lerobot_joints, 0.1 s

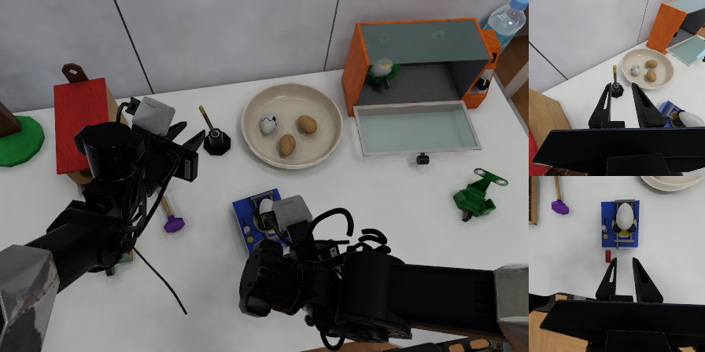R joints 67 109 -84 41 -29 52, 227 -15 105, 56 10 -82, 15 -99 -1, 28. L joints -22 107 -59 -28 -14 5, 444 108 150, 74 -55 -37, -59 -80 1, 36. Camera 82 49 673, 44 -8 -89, -18 -98 0
{"right_j1.pos": 66.9, "right_j2.pos": 109.5, "right_j3.pos": -83.5, "right_j4.pos": 41.5, "right_j5.pos": -29.4, "right_j6.pos": 51.9, "right_grip.pos": 29, "left_j1.pos": -21.8, "left_j2.pos": 107.2, "left_j3.pos": -59.0, "left_j4.pos": -28.3, "left_j5.pos": -13.8, "left_j6.pos": 5.0, "left_grip.pos": 37}

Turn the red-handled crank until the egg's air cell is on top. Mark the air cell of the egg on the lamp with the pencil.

{"right_j1.pos": 72.4, "right_j2.pos": 114.9, "right_j3.pos": -92.6, "right_j4.pos": 49.4, "right_j5.pos": -31.4, "right_j6.pos": 58.1, "right_grip.pos": 29, "left_j1.pos": -20.1, "left_j2.pos": 108.4, "left_j3.pos": -58.9, "left_j4.pos": -30.4, "left_j5.pos": -15.4, "left_j6.pos": 5.3, "left_grip.pos": 36}
